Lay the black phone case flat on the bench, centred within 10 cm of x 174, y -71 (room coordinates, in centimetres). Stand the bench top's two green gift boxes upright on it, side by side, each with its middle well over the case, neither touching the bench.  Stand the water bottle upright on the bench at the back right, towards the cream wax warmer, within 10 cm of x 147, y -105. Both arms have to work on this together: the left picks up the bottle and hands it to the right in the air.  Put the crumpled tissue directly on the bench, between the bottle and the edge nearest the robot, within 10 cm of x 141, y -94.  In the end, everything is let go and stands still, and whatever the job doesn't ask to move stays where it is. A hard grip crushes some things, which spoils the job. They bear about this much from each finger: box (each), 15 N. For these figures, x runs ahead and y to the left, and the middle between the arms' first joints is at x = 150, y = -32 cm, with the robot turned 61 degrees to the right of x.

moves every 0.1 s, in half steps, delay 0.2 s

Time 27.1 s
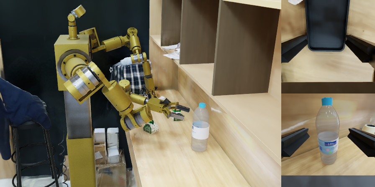C520 R564662629591514462461503408089e484661601 L521713780517598506535500406086e481585830

L504442499
L504442499
L504466499
L504488499
hold
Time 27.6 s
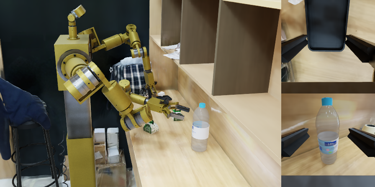C520 R564662629591514462461503408089e484661601 L520702781516598506535500406086e480580830

hold
L501500496e503500494
L505500481502496500500e510494473
L508502459504492501500e521490442
L509502437504492501500e527486415
L506504416504492501500e528484393
L501506395504490501500e523486372
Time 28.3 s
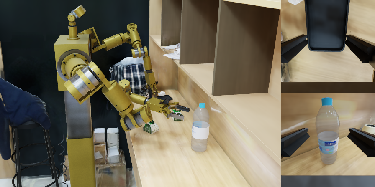C520 R564662629591514462461503408090e484661601 L521702775516598508540501408086e482578822

L494506378504488501500e515490357
L482508364502488498500e504494349
L469510356501488496500e490498347
L459514356500490498500e478502351
L450514361498492498500e468508362
